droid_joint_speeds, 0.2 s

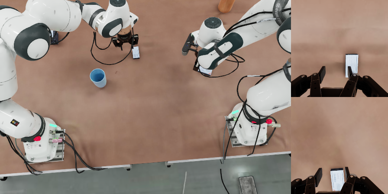R joints 11 3 23 -160 -1 162 -25, 299 -318 46, -3 0 -100, 87 -49 -2, 58. L joints -37 33 -10 -108 6 141 -52, 436 66 58, -2 -3 -100, 4 -100 3, 59. Camera -277 4 1184, 34 -2 -94, -8 -100 -1

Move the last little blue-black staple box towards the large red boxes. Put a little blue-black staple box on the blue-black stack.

[-0.01, 0.01, -0.04, -0.10, 0.02, 0.14, -0.14, 0.35, -0.08, 0.10, 0.01, 0.11, 0.01, -0.01, -0.10, 0.35]
